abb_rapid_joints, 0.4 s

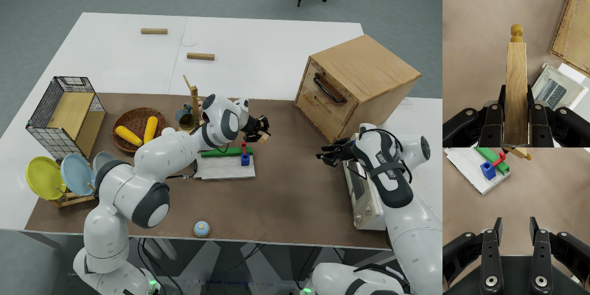R joints -11 -33 -1 -147 47 125 -87, 453 -334 249, 41 53 -74, 79 -61 0, 40. L joints -30 22 -10 -97 -50 142 -34, 580 -137 174, 10 -69 -71, 49 -59 64, 23. Camera -119 21 1126, 55 3 -83, 5 -100 -1
T_ROB_R: MoveAbsJ [-10.9,-32.7,-1.0,-146.8,46.6,124.8,-86.9], vmax, fine, tool0;
T_ROB_R: g_MoveTo 39.6;
T_ROB_L: MoveAbsJ [-29.8,21.7,-9.7,-97.3,-49.5,142.3,-34.2], vmax, fine, tool0;
T_ROB_L: g_MoveTo 23.0;

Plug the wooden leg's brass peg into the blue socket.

T_ROB_R: MoveAbsJ [-10.9,-32.8,-1.0,-146.8,46.6,124.8,-86.9], vmax, fine, tool0;
T_ROB_R: g_MoveTo 40.1;
T_ROB_L: MoveAbsJ [-29.1,12.5,-6.1,-108.4,-54.3,137.9,-69.2], vmax, fine, tool0;
T_ROB_L: g_MoveTo 0.0;
